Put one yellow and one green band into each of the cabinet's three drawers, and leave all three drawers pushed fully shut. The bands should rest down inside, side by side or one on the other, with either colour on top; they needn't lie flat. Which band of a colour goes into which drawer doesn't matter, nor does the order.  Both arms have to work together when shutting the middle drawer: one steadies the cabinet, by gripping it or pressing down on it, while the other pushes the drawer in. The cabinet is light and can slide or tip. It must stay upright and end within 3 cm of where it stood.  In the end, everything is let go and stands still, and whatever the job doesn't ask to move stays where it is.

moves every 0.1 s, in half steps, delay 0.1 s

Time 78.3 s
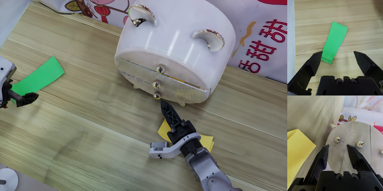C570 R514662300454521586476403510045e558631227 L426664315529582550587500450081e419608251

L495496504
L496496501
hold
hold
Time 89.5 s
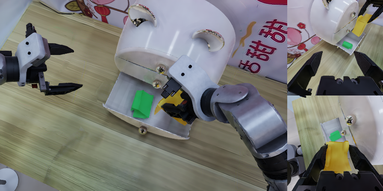C570 R515633295449578537566507574051e557605245 L467631312583549527530502405081e421613255

hold
hold
hold
hold
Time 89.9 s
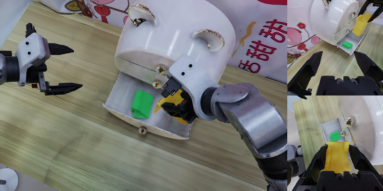C570 R515632295449577538566507575051e556605246 L467631312583549527530502405081e421613255

R489516504
R477532506500502500490
R476548509500506500490
R485556510499508498490
R495564510499510498490
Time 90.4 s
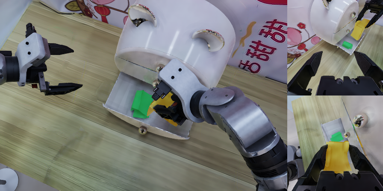C570 R511637295449577537566508575051e554608247 L467631312583549527530502405081e421613255

R499574509499510498490
R502572506499508498490
R502560506501506497490e500524489
R501548504
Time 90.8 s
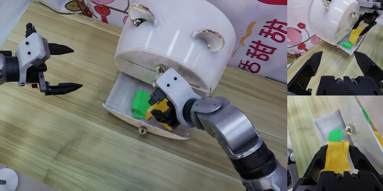C570 R510649297451577540571508570051e553616245 L467631312583549527530502405081e421613255

R500546500497504499490
R496530495496502501514
R497516497498500501509
R498510494497498499507
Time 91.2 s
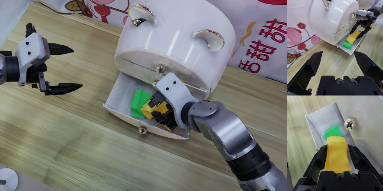C570 R511655298453578542573507568055e553618244 L467631312583549527530502405081e421613255

R497506497
R499506496
R499504496
hold
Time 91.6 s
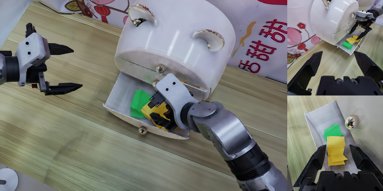C570 R511656298453578541573507568059e553619244 L467631312583549527530502405081e421613255

hold
R499474496500498500500
R499444496501494502500
R497420492510486498500
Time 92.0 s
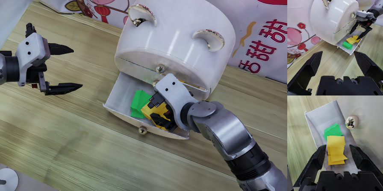C570 R511654297454579541572506569059e553617244 L467631312583549527530502405081e421613255

R493416488518480496500
R490440478536472487500
R486462473548468480500
R484484474559468474500
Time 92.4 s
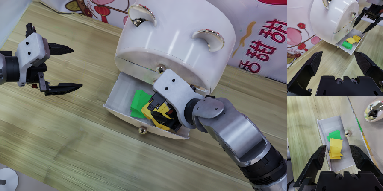C570 R511643296452576544565497576059e556612244 L467631312583549527530502405081e421613255

R483498477564470470500
R480508475565472469478
R478512476565472468478
R476514475563472464486
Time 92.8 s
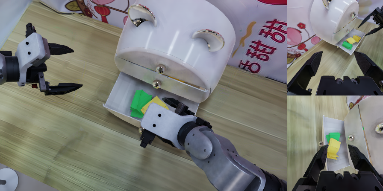C570 R508643290455565562544455578045e561615238 L467631312583549527530502405081e421613255

R478518474563474462500
R481522473563474462500
R485524471561474463500
R489524470561474463500
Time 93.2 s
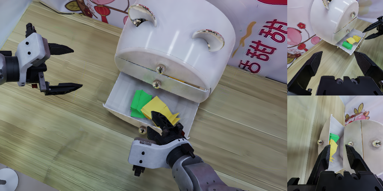C570 R505646286458549576518422560037e562617236 L467631312583549527530502405081e421613255

R489522470561474463500
R492522473561476463500
R496522478558480461500
R502516489547488466500
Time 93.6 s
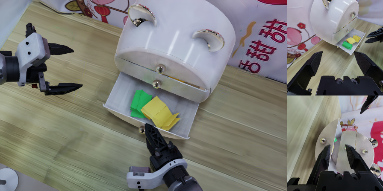C570 R503650282454531583492405530037e561618237 L467631312583549527530502405081e421613255

R502510495536492472500
R506504500522498483500e493514498
R504502499510498492500e500510494
hold
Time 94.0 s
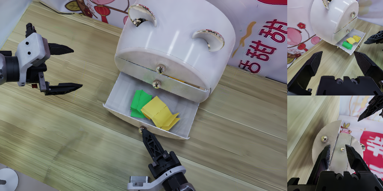C570 R503652281454521586477403512037e558620238 L467631312583549527530502405081e421613255

hold
hold
hold
hold
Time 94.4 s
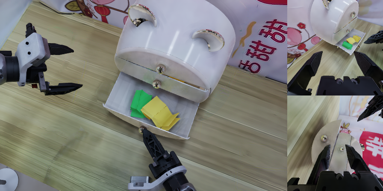C570 R503652281454521586476404511037e558620238 L467631312583549527530502405081e421613255

hold
hold
hold
R499530503
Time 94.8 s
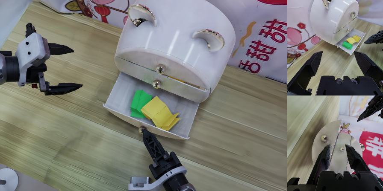C570 R503652281454521586476403510037e558621237 L467631312583549527530502405081e421613255

R500558504500502500500
R504564518
R509552531
R521530550
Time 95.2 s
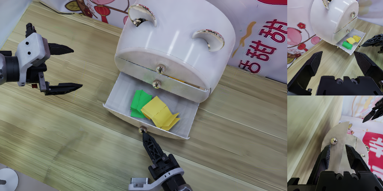C570 R503661282454521586476404510037e557625236 L467631312583549527530502405081e421613255

R524518559
R534506581
R543502599
R545498599
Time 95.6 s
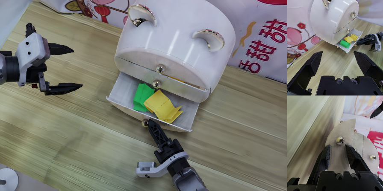C570 R506664290453521586475404510037e556624237 L467631312583549527530502405081e421613255

R542498589
R531496567
R526494552
R522490541501506502500
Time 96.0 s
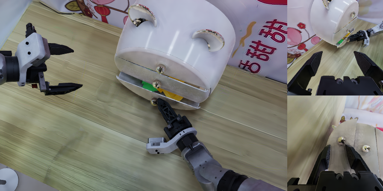C570 R512665304453522585475404511037e554622241 L467631312583549527530502405081e421613255

R518490538
R515488529503506501500
R510488522
R508486499
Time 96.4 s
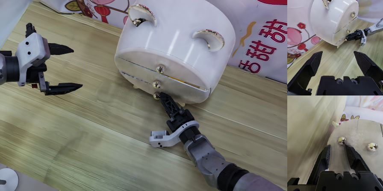C570 R514666308453522585475404511037e553622242 L467631312583549527530502405081e421613255

R509484484
R508472465503504503540
R500466453501502504540
R496456444501500502533
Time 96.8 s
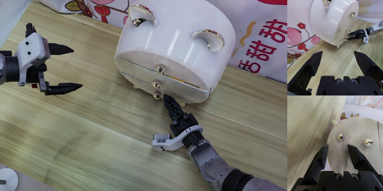C570 R516663304455522587475404511059e557620239 L467631312583549527530502405081e421613255

R496450442501500502514e541480466
R495454451e533484469
R492456462
R490468485
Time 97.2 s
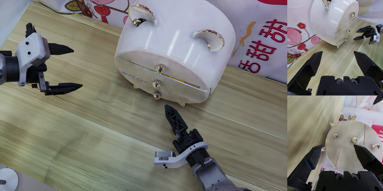C570 R516658293455523586475404513081e563617234 L467631312583549527530502405081e421613255

R496482495
R497492503
R497492503
R500494504
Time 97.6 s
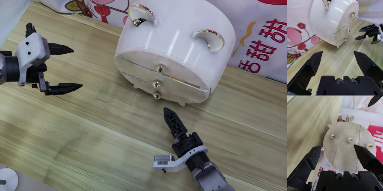C570 R516656292455522586476404512081e564616233 L467631312583549527530502405081e421613255

R500492504
R500494504
R499496503
hold
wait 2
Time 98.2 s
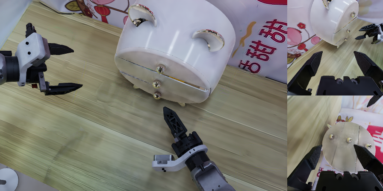C570 R515655292454521586476404511081e564616233 L467631312583549527530502405081e421613255

hold
hold
hold
hold
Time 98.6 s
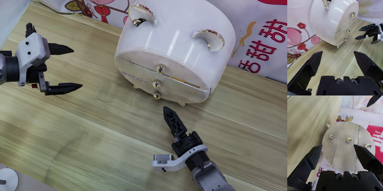C570 R515655292455521587476403511081e564616233 L467631312583549527530502405081e421613255

hold
hold
hold
hold
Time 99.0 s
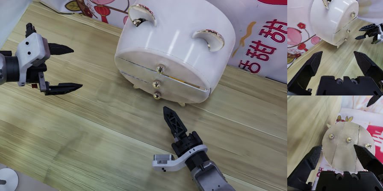C570 R515655292455521587476403511081e564616233 L467631312583549527530502405081e421613255

hold
hold
hold
hold
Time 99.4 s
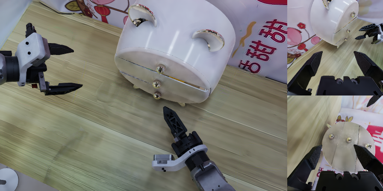C570 R515655292455521587476403511081e564616233 L467631312583549527530502405081e421613255

done
